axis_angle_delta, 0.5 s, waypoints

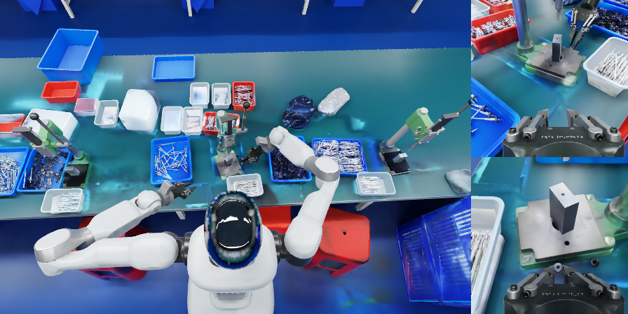R 546 -80 35, -9 60 -80, 99 15 0, 13. L 370 186 137, 53 -53 -67, -71 -71 0, 27. Camera -143 11 1407, 47 -3 -88, -3 -100 2

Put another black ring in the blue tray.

right position: -0.8 -8.8 3.4; rotation: 0.00 -0.04 -1.00 6.2; gripper: 0.0
left position: 0.0 0.0 0.0; rotation: 0.50 0.67 0.55 0.1; gripper: 2.8
